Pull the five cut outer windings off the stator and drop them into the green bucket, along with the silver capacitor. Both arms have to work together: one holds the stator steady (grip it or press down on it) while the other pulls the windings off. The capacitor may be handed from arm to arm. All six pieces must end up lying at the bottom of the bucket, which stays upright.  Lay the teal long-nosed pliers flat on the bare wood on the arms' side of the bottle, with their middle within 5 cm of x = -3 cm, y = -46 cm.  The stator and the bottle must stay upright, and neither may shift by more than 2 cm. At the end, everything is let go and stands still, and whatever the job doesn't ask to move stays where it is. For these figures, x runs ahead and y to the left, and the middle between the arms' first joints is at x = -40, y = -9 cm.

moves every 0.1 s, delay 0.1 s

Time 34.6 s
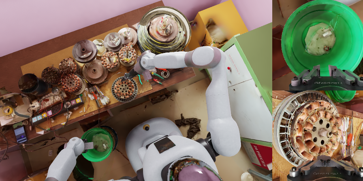C581 R472811316439576476433435465000e579689316 L411848205499600491510491401020e401695167

R504506500 L525477532502497497500
R504506500 L531472538502497496500
R504506500 L534469541503498496500
R504506500 L533469541503498496500
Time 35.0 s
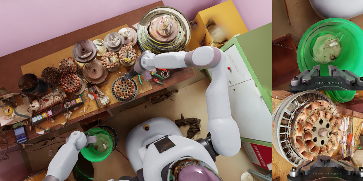C581 R472811316439576476433435465000e579689316 L420839218504600493514493401020e401694168

R504506500 L533470540502497496500
R504506500 L532470540502497497500
R504506500 L532470540503498496500
R504506500 L533470539503498496500
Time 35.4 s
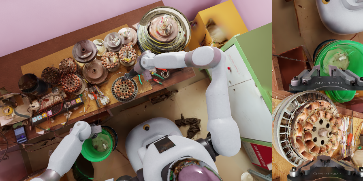C581 R472811316439576476433435465000e579689316 L434826234510599497518495402020e400692174

R504506500 L531470539502497497500
R504506500 L532470539502497496500
R504506500 L531470539502497496500
R504506500 L531470538502497497500
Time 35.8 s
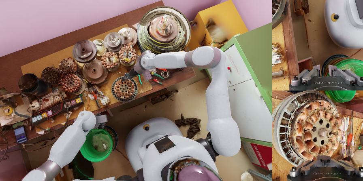C581 R472811316439576476433435465000e579689316 L447814250516599500522497402020e400690184

R504506500 L526475533502498498500
R504506500 L521480527502499498500
R504506500 L519483524501498498500
R504506500 L510489516e503488516
